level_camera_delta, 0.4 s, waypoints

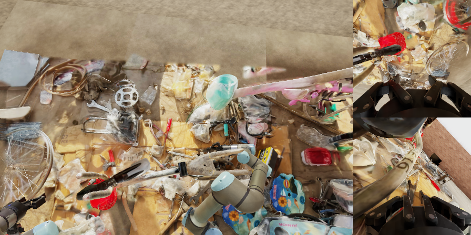R 239 1550 356, -89 45 9, -24 -62 75, 31. L -656 1047 22, -5 89 45, -99 2 -16, 87. Camera 1615, 0 93 37, 100 0 0

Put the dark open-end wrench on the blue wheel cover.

R496520500493512500500 L500500500
